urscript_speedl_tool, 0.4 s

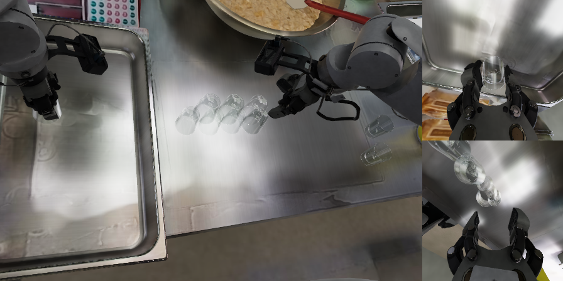R 309 572 372, -24 96 13, 44 -1 90, 68. L -151 603 315, 7 100 7, 46 3 -89, 44. Camera 704, 24 88 41, 96 -26 0

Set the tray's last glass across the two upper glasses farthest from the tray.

speedl(in_tool([-0.100, 0.067, -0.037, -0.08, 0.07, 0.26]), a=5) # right
rq_move(91) # right
speedl(in_tool([0.134, 0.043, -0.040, 0.00, 0.03, -0.06]), a=5) # left
rq_move(175) # left
